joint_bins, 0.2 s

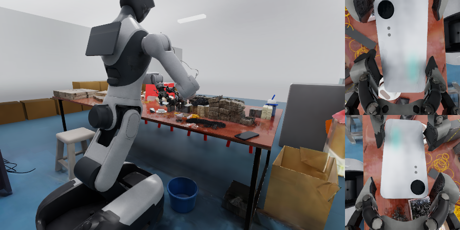R joints -72 -50 55 -95 -69 -47 15, 370 -68 119, 20 83 -53, 98 -18 9, 105. L joints 39 -68 -30 -83 50 -54 -55, 383 -2 125, -7 -47 -88, -97 22 -4, 84. Camera -735 -868 381, 79 56 -25, 58 -81 1

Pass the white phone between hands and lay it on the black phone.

129 128 128 128 128 128 128 134 128 128 128 128 128 127 128 90
